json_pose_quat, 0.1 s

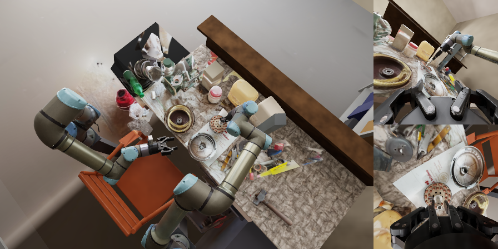R 751 -132 131, -15 22 -97, -85 48 23, 30. L 422 -21 149, 85 -49 -17, -30 -73 61, 87. Camera 319 -220 1381, 19 19 -96, 72 -70 0
{"right": {"position": [0.751, -0.132, 0.131], "rotation": [0.010, 0.495, -0.859, -0.131], "gripper": 0.030}, "left": {"position": [0.422, -0.021, 0.149], "rotation": [0.362, 0.762, 0.055, 0.535], "gripper": 0.087}}

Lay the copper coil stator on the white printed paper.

{"right": {"position": [0.751, -0.131, 0.123], "rotation": [0.011, 0.495, -0.859, -0.132]}, "left": {"gripper": 0.088}}
